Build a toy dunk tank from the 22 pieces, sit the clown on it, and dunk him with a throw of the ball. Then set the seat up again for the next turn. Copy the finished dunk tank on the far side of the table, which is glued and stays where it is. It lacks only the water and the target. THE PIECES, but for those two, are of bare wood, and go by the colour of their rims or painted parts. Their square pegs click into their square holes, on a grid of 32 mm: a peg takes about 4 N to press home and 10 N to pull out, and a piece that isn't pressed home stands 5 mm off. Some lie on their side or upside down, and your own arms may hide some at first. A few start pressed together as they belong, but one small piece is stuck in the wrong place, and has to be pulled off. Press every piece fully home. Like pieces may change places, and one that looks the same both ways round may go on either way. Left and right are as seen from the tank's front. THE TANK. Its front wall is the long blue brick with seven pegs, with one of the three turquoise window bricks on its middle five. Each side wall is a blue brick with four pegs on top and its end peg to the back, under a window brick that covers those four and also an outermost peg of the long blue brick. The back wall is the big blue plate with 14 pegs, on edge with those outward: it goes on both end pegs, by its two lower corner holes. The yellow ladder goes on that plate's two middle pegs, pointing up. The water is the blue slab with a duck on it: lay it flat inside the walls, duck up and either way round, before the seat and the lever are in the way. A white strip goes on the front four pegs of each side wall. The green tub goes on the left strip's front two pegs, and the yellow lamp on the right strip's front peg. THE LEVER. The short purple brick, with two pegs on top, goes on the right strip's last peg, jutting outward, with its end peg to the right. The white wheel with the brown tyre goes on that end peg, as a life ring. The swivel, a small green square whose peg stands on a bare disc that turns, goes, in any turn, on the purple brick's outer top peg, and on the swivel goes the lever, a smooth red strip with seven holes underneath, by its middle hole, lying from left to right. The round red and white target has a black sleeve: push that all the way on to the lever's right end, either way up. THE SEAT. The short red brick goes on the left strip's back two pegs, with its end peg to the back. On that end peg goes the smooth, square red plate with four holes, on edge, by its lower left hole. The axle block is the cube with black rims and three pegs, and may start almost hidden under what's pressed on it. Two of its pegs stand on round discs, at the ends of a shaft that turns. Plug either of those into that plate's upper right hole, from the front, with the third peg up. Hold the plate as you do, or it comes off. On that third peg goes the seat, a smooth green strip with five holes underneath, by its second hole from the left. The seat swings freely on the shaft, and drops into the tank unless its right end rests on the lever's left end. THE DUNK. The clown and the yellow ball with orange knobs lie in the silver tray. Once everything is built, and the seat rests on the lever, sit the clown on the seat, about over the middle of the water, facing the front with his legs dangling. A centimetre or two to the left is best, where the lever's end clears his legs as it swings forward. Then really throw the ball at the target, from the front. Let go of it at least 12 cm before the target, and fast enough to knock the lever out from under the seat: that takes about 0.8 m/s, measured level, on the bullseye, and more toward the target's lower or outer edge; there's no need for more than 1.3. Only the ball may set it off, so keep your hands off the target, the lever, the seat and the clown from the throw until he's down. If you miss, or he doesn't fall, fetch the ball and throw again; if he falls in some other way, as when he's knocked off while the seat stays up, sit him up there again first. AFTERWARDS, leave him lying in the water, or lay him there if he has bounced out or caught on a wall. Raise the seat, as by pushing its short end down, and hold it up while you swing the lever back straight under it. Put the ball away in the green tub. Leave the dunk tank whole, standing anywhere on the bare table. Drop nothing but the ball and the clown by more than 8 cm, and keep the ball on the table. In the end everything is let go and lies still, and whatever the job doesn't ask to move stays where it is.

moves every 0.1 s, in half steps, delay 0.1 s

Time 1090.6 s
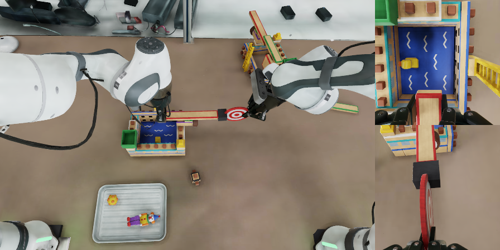C563 R556693357453588500502502600006e626560275 L480694354500600500498500600032e409570277

R481502498 L509498500
R481502498 L509498500
R481502498 L509498500
R481502498 L509498500
R483502498 L512498499
R483502498 L512498499
R483502498 L512498499
R483502498 L512498499
R483502498 L512498499
R483502498 L512498499
R483502498 L512498499
R483502498 L511498501
R483502498 L511498501
R494502499 L511500501
R502502501 L511500501
R508502502 L511500501
R513500502500500500494 L510500503
R514500502 L510500503
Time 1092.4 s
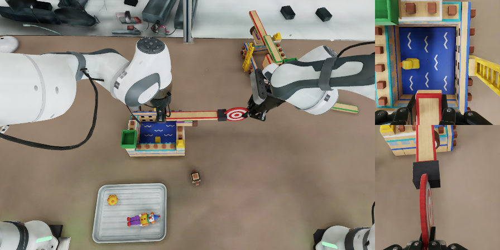C563 R556693357454589499502502600006e626560275 L480694354500600500498500600032e409570277

R516502503 L509500504
R519502502 L507500503
R516502503 L507500503
R513502502 L506500505
R509502500 L504500506
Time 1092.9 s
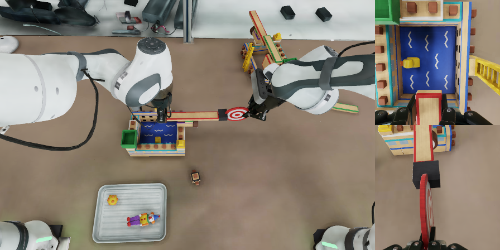C563 R557693357454589500503502600006e626560275 L481694353500600500499500600032e410570277

R506502501 L504500506
R506502501 L504500506
R506502501 L504500506
R506502501 L504500506
R506502501 L504502506
R506502501 L504502506
R506502501 L504502506
R504502500 L504502506
R504502500 L504502506
R504502500 L502502505
L502502505
L500502504
L500502504
L500502504
L497502505
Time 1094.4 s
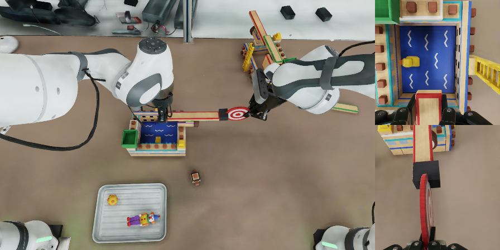C563 R558693357454589500503502600006e626560275 L481694354500600500499500600032e410570277

L497502505
L496502505
L496502505
R504502497 L496502505
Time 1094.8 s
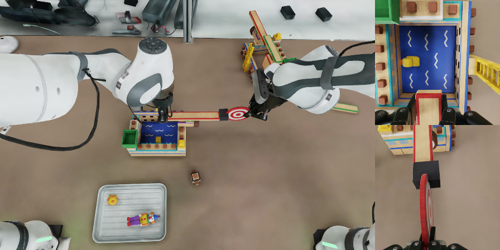C563 R558693357454589500502502600006e626560275 L482694354500600500499500600032e410570277

R510502498 L496502505
R508496502500498496494 L496502505
R508490506502494492494 L496502505
R506486510501494489494 L496502505
R505480513501496489494 L496502505
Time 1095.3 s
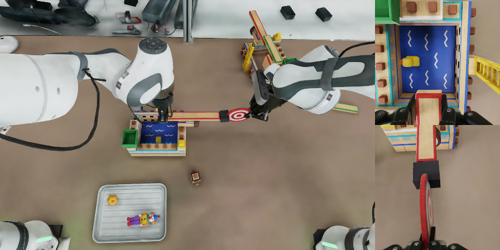C563 R559694356455590498499501600006e626560275 L482694354500600500499500600032e410570277

R503476517501496489494 L496502505
R503474517501496489494 L496504503
R503474517501496489494 L496504503
R501472516502496487494 L497504501
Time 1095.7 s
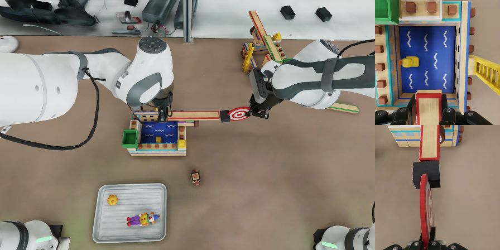C563 R559692358460591497494501600006e626560275 L482694354500600500499500600032e410570277

R500476513501500489494 L497504501
R499482511501502494494 L497504501
R500486509 L497504501
R503488508 L497504501
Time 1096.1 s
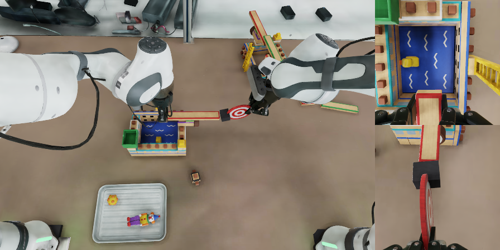C563 R559690359463593496491501600006e626560275 L482694354500600500499500600032e410570277

R503488508 L497504501
R501488507 L497504501
R501488507 L497504501
R501488507 L497504501
R502490505 L496502500
R501492503 L496502500
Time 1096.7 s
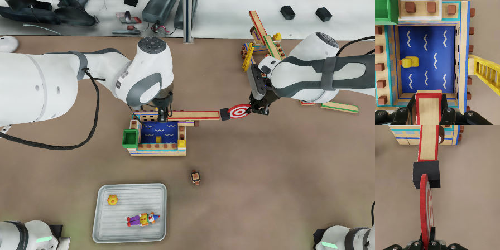C563 R559690359463593496492501600005e626560275 L482694354501600500498500600032e410571277

L496502500
L496502498
L496502498
L496502498
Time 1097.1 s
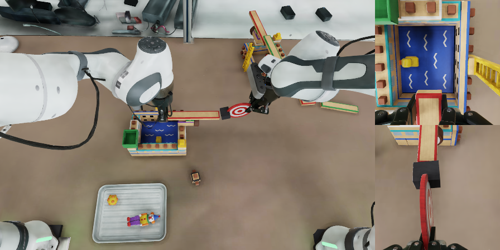C563 R559689360464593497493501600005e625560274 L482694354501600500498500600032e410571277

L496502498
L496502498
L496502498
R500502504 L496502498
R500500509501498498494 L496502498
R498500508 L496502498
R497500507
R496500505
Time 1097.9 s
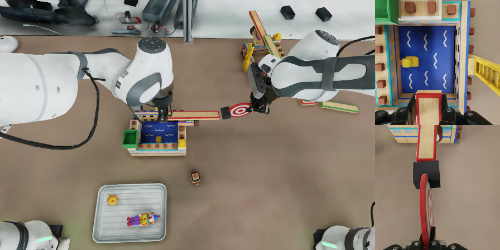C563 R560689360465594497492500600005e625560274 L482694354501600500498500600032e410571277

R496502505
R496502505
R496502503
R496502503
R496502503
R496502503
R496502503
R496502503
R496502503
R496504503
R493504501
R490504502
R486502502
R484502501
R481502502
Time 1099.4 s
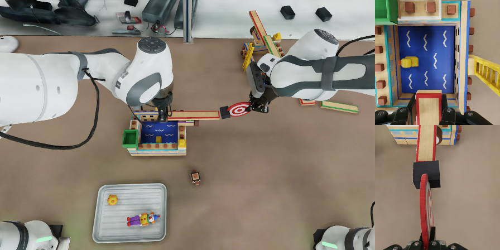C563 R559688360465594497492500600005e625560274 L481694354501600500498500600032e410571277

R482504500
R486506502
R490506502
R492510498497500501494
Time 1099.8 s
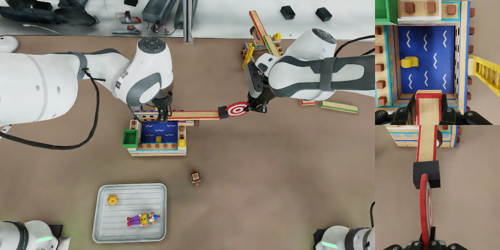C563 R557687360465594497492500600005e625560274 L481694354501600500498500600032e410571277

R492514494
R492518489496498500494
R494520486
R493522483
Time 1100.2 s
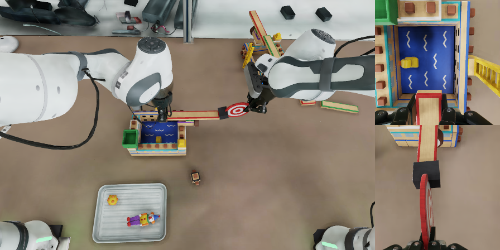C563 R557688359466594496492501600005e625560274 L481694354501600500498500600032e410571277

R493522481496496500494
R494520484
R494518484
R494522484498498504494
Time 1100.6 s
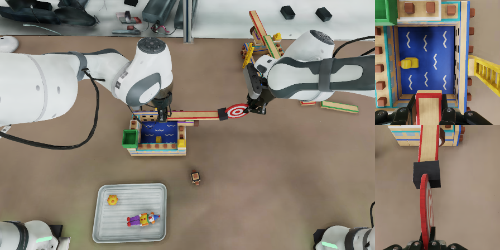C563 R557689359466594495492502600005e625560275 L481694354501600500499500600032e410571277

R493524481498500508494
R492528480498504513494
R493530479498506517494
R493530479498506519494
R492532480499506520494
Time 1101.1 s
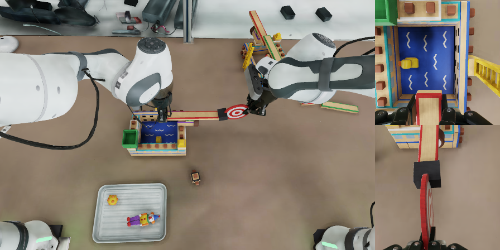C563 R557690358462592495495503600005e625560275 L481694354501600500499500600032e410571277

R492530480499504520494
R492530480499504520494
R492530480499506520494
R492530480500506518494
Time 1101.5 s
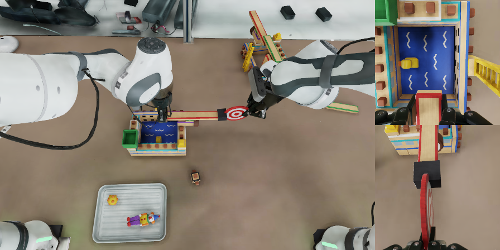C563 R556692357455589496498503600005e626560276 L481694354501600500499500600032e410571277

R489522486502506514494
R488516492502504510494
R487510496503504508494
R484508501503506508494
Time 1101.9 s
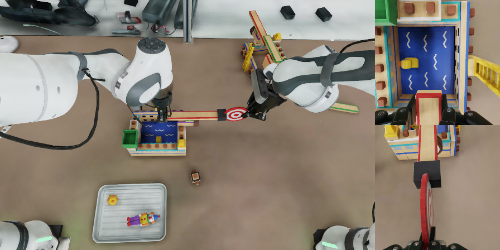C563 R556693356450587497500503600005e627561277 L481694354501600500499500600032e410571277

R484508501503506508494
R487506500504504506494
R488506501504504506494
R490506502504504506494
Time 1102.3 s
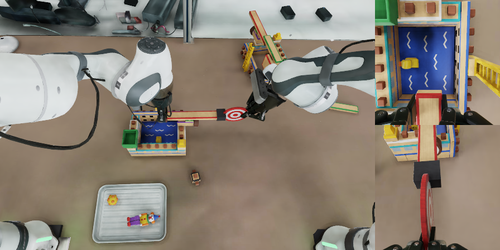C563 R555693356450586498501503600005e627561277 L481694354500600500498500600032e410571277

R493506501504504506494
R495506502502504505494
R495506502502502505494
R495506502502502505494
R496506503502502505494
R496506503502502505494
R496506503502502505494
R496506503502502505494
R496506503502502505494
R496506503502502505494
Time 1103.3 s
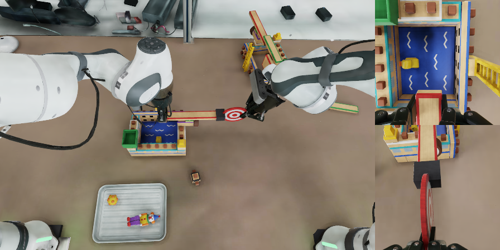C563 R554693356449586498501503600005e627561277 L481694354500600500498500600032e410571277

R496504503
hold
hold
hold
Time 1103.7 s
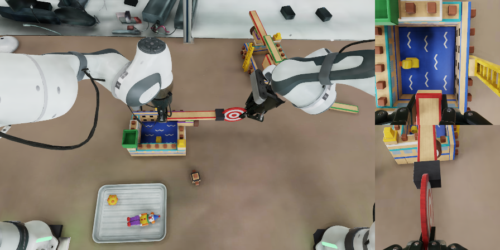C563 R554694356448585498501503600005e627561278 L481694354500600500498500600032e410571277

hold
hold
hold
hold
R487498498 L515496501502500496490
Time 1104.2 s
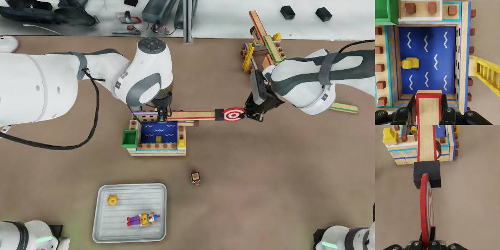C563 R553694356447585498501503600005e627561278 L481694354500600500498500600032e410571277

R470494497501500503494 L529492500503502495490
R456492494498498504494 L541490502504502491490
R445490494 L552486503505502489490
R436486494496496505494 L564484506506502487490
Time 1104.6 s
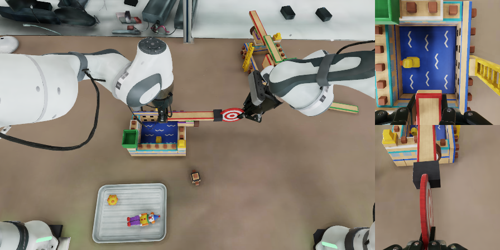C563 R551694356447585499501502600005e627562279 L482694353501600500499500600032e410571277

R429482495496498505494 L573482511508500484490
R431482496495498506494 L573482511508500484490
R431482496495498506494 L573482511508500484490
R431482496495496506494 L573482511508500484490
R431482496495496506494 L573482511508500484490
R431482496495496506494 L573482511508500484490
R431482496495496506494 L573482511508500484490
R431482496495496506494 L573482511508500484490
R431482496495496506494 L573482511508500484490
R442484496496498503494 L559486511506500487490
R452486499 L548488510505500489490
R458488500497498501494 L540488508504500491490
R460488501 L539488507504500491490
R464490501 L532490507503500493490
R471490501498500499494 L528492507503500495490
R477492502 L522492506
R480492504499500497494 L514494507502500496490
R487494505 L508494506
R488494506 L506494505501500498490
R489494504 L506494505
R489494504 L506494505
R489494504 L506494505
R489494504 L506494505
R489494504 L506496505
R489494504 L506496505
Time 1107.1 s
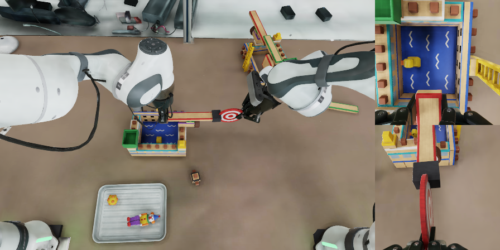C563 R550694356447585499501502600006e627562279 L482694353500600500499500600032e410570277

R489494504 L506496505
R490496502 L509496504
R491496500 L510496503
R492498498 L511496501
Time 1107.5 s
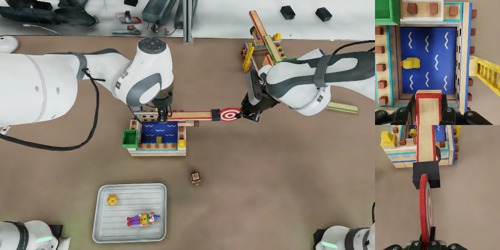C563 R550694357448585499501502600006e626562279 L481694354500600500498500600032e410570277

R493498497 L511496501
R493498497 L511496501
R493498497 L511496501
R493498497 L511496501
R493498497 L511498501
R493498497 L511498501
R493498497 L511498501
R493498497 L511498501
R496498498 L508498502
R498498499 L504498502
R498498499500500500523 L504498502
R498498499500500500523 L504498502
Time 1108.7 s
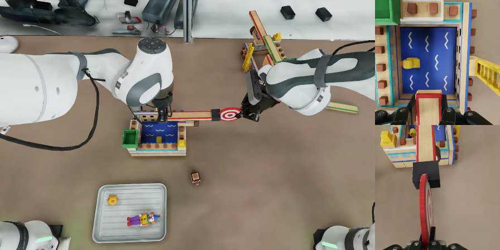C563 R550694357448585499501502600006e626562279 L481694354500600500498500600032e410570277

R498498499500500500523 L504498502
R504502497500500500511 L499498506
R513508495 L493500510
R515510496 L492502512
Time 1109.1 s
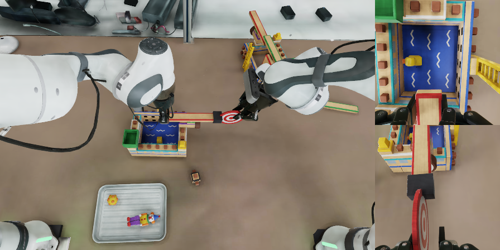C563 R548692357448585499502502600028e626562279 L483693352501600500499500600032e410570276

R515510496 L492502512
R515510496 L492502512
R515510496 L492504512
R515510496 L492504512
R515510496 L492504512
R515508496 L493504510
R512506497 L493504510
R508504497 L493504510
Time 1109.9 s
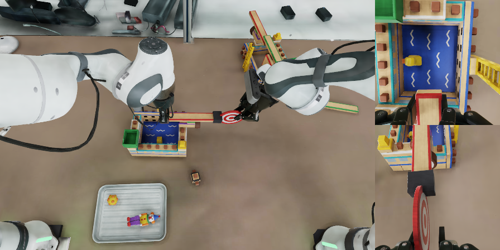C563 R549693357448585499502502600028e626562279 L483693353501600500499500600032e410570276

R504502497 L493504510
L491504509
L492504507
L494504504
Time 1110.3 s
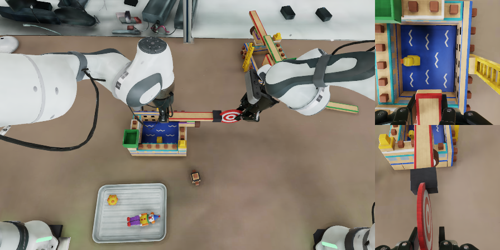C563 R549694357448585499502503600028e626562279 L483693353502600500499500600032e409570276

L496506500
L496506498
L496506498
L496506498
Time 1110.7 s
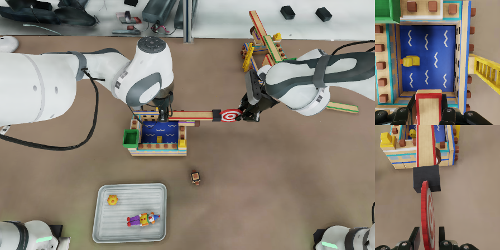C563 R550694357448585499502502600028e626562279 L482693354502600500498500600032e409570277

L496506498
L496506498
L496506498
L496506498
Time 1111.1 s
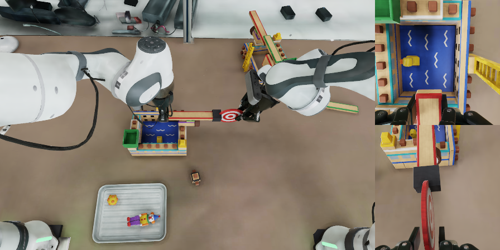C563 R550694357448585499501502600028e626562279 L482693354502600500498500600032e409570277

L496506498
R500498500500500500471 L496506498
R500498500500500500471 L496506498
R500498500500500500474 L496506498
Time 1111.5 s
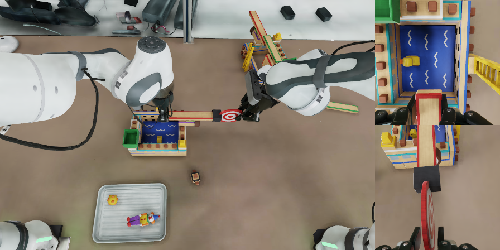C563 R550694357448585499501502600018e626562279 L482693354502600500499500600032e409570277

R500498500500500500490 L496506498
R500498500500500500494 L496504498
R500498500500500500494 L496504498
R500498500500500500494 L496504498
L496504498
L496504498
L496504498
L496504498
L496504498
L496504498
L496504498
L496504498
L496504498
L496504498
L496504498
L496504498
L496504498
L496504498
L496504498
L496504498
L496504498
L496504498
L496504498
R498494499498500495494 L503502499
R494490499498500490494 L506500501
R490486497497502488494 L511498501501500498490
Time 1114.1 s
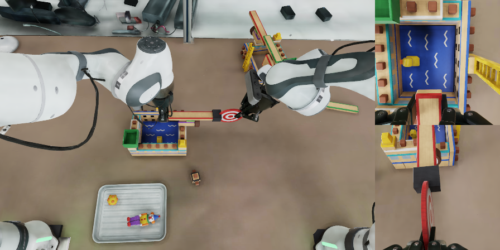C563 R550694357448586499501502600006e626562279 L482693354502600500499500600032e409570277

R487482496499502484494 L516494503
R488486497499502488494 L516492503
R488490497498500490494 L519490502
R482494496497498496494 L530488503503500493490
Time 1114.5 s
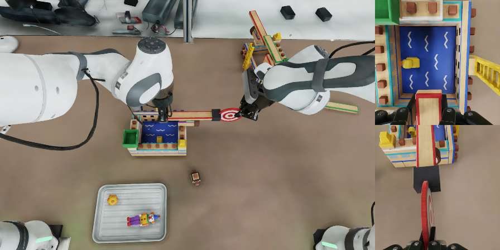C563 R549692356453588500502502600006e625561277 L482694354501600500499500600032e410570277

R473494496 L542484505504500491490
R465494494496496500494 L553482505503500488490
R457492493495496502494 L562480505505500485490
R446490492494496504494 L573478506506500483490
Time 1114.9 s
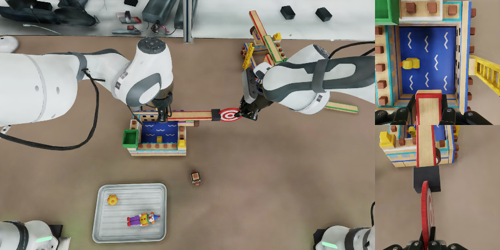C563 R549691356453588499502502600006e624561277 L482694354501600500499500600032e410570277

R438488490495496506494 L582476509507500481490
R430486489495496506494 L593474509508500479490
R419486488494494508494 L602472509509500478490
R419486488494494508494 L602472509510500478490
R419486488494494508494 L602472509510500478490
R419486488494494508494 L602470509510500478490
R419486488494494508494 L602470509510500478490
R419486488494496508494 L602470509510500478490
